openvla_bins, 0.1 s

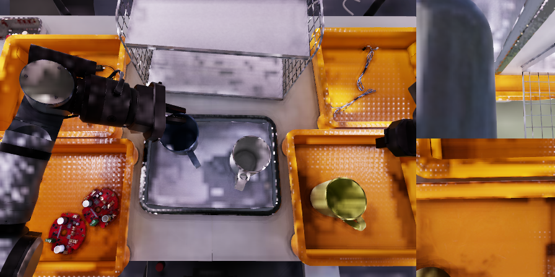R 378 11 463, -2 15 99, 100 4 1, 45. L -59 -49 512, 82 12 55, -5 -96 29, 10. Camera 602, 0 -28 -96

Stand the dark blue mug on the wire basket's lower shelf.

128 128 128 128 128 128 255 128 127 126 129 128 126 0
